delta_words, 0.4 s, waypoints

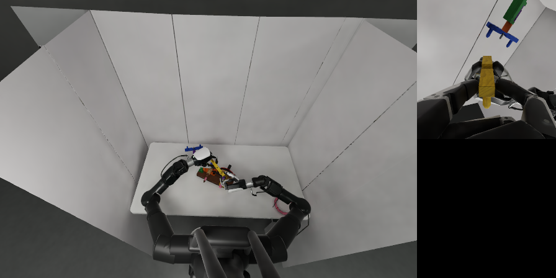R 102 955 514, -58 -10 81, -73 49 -46, 18, tips -7 130 175, -5 170 176, -9 119 109, -35 125 113, -59 129 105. L 53 946 579, 62 78 -7, 71 -53 46, 17, tips 7 131 179, 7 170 177, 12 121 112, 39 124 115, 64 129 106. Camera 1200, 1 77 64, 100 -1 0

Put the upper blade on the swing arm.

R right 1 tipaway 0 close 18t500500500i500501500m500500500r500500500 L right 0 open 15t501496501i500503501
